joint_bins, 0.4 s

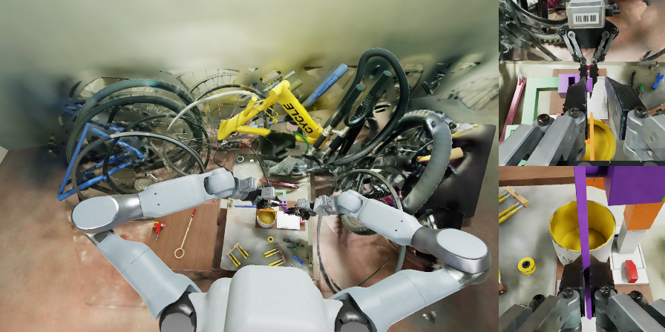R joints -127 -30 62 106 62 11 -37, 382 -106 136, 2 79 -62, 100 -1 2, 5. L joints 126 43 -90 -116 -82 22 28, 377 -64 279, 2 -74 -68, -100 0 -2, 17. Camera 79 34 1187, 46 3 -89, 5 -100 -1

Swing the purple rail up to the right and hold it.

134 131 126 131 126 122 126 9 128 128 128 128 128 128 128 43
